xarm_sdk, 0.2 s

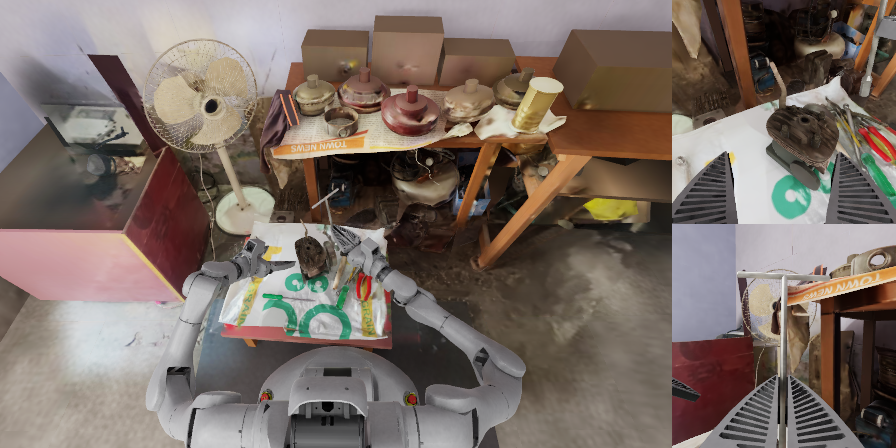R 660 12 320, 73 68 3, 68 -73 0, 7. L 608 222 225, 65 -41 -64, -54 -84 0, 119. Camera -93 -32 1290, 63 3 -78, 1 -100 -3
right.set_servo_cartesian([659.7, 12.0, 319.8, 9.1, -88.3, -146.2])
right.set_gripper_position(50)
left.set_servo_cartesian([607.6, 221.6, 225.4, -179.8, -49.9, -32.7])
left.set_gripper_position(842)

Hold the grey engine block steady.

right.set_servo_cartesian([666.2, 75.9, 326.9, -3.0, -79.8, -131.7])
right.set_gripper_position(0)
left.set_servo_cartesian([607.6, 221.7, 225.3, -179.7, -49.9, -32.7])
